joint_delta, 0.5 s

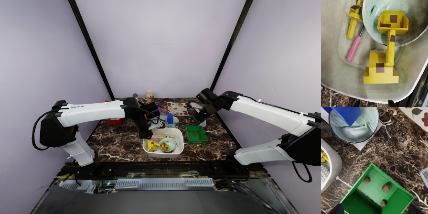R joints 38 74 69 -61 1 0, 232 -220 186, 32 24 -92, 61 -79 1, 72. L joints -67 95 86 -69 1 9, 129 82 161, 5 -18 -98, -97 -23 0, 30. Camera -170 14 643, 76 -1 -65, -1 -100 0

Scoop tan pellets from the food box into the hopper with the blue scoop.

L640405430506521606500
